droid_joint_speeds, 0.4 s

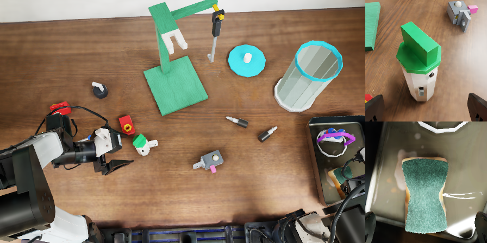R joints -72 85 50 -54 -15 -87, 119 -458 80, 25 7 -96, 28 -96 0, 90. L joints 15 96 37 -35 59 96, 243 163 70, 19 -84 -51, -98 -22 1, 76. Camera -1 5 890, 36 0 -93, -4 -100 -1

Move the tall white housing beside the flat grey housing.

[0.00, 0.00, 0.00, 0.00, 0.00, 0.00, 0.04, -0.22, -0.06, -0.35, 0.82, -0.04, -0.72, 0.18]
